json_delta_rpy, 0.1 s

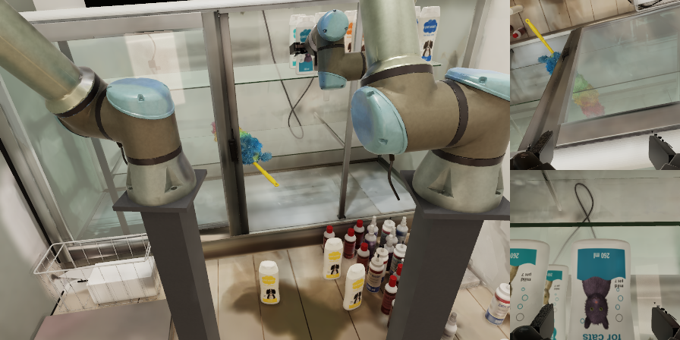R 622 -33 866, 92 19 -34, -20 98 0, 88. L 374 364 1096, 46 0 -89, 1 100 1, 88. Camera -566 2 1048, 86 14 -48, 12 -99 -6

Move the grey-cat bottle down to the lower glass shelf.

{"right": {"position": {"x": 5.1, "y": 1.1, "z": -0.5}}}
